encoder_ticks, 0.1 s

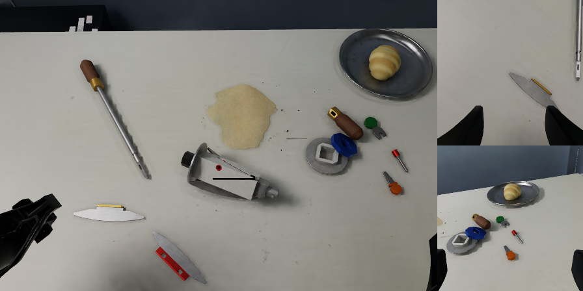R joints 1 1 0 11 22 -2, 176 -304 173, 96 -8 -28, -12 -98 -14, 100. L joints 5 57 -27 -3 34 -38, 227 282 130, 51 -3 -86, 50 -80 33, 51. Camera 66 22 640, 49 -1 -87, -1 -100 0
2065,2057,2048,2177,2301,2024,100,2102,2695,1743,2018,2433,1612,51

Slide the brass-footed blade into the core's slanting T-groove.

2065,2057,2048,2177,2301,2024,100,2057,2860,1641,2030,2499,1403,51
